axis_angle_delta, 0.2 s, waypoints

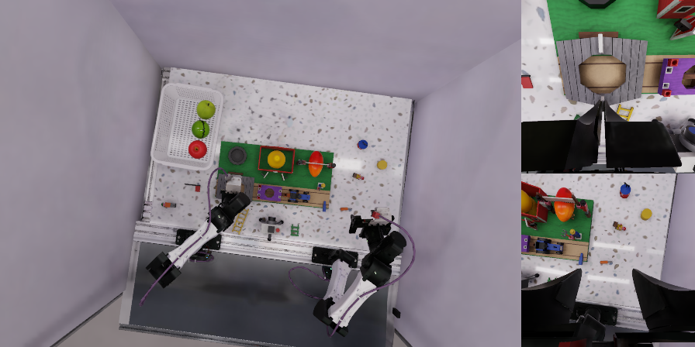R 207 -337 237, 74 11 -66, 14 -99 -1, 84. L 206 170 72, 48 2 -88, 2 -100 -1, 5. Camera 274 52 1429, 4 1 -100, 13 -99 -1

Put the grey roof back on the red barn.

right position: 0.0 0.0 0.0; rotation: 0.66 0.02 0.75 0.2; gripper: 8.4
left position: -0.1 0.1 2.7; rotation: 0.60 0.03 0.80 0.6; gripper: 0.0
